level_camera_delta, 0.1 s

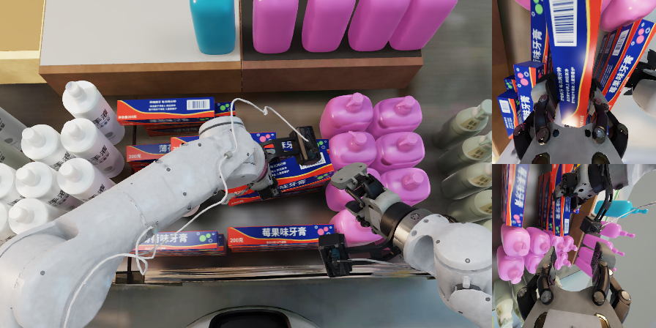R 169 768 165, -47 69 56, -33 -72 61, 68. L 52 924 221, 34 94 7, 25 -2 -97, 53. Camera 1127, 0 97 26, 100 0 0

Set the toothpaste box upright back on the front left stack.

R482505504500497495499 L494491501486495491482
